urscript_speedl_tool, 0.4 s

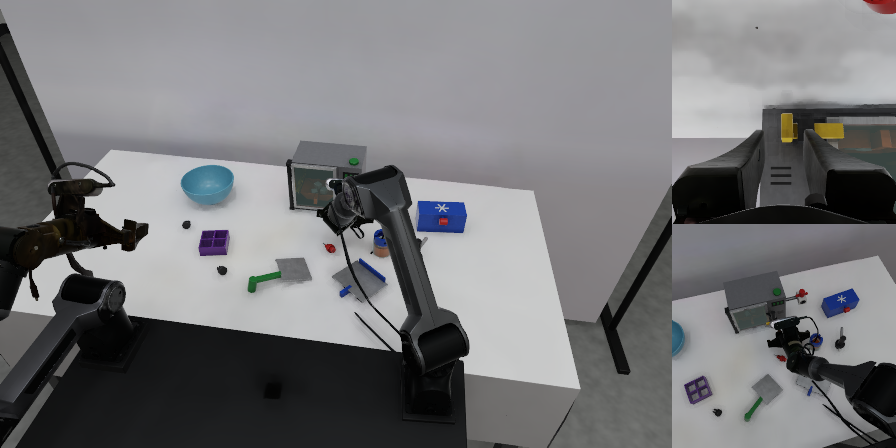R 32 832 1008, 14 62 77, -98 0 18, 27. L -408 594 693, 23 52 82, -96 1 27, 99. Camera 888, 0 65 76, 100 0 0

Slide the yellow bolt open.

speedl(in_tool([0.000, 0.003, 0.031, 0.00, 0.00, 0.00]), a=5) # right
rq_move(187) # right
speedl(in_tool([0.000, 0.000, 0.000, 0.00, 0.00, 0.00]), a=5) # left
rq_move(0) # left
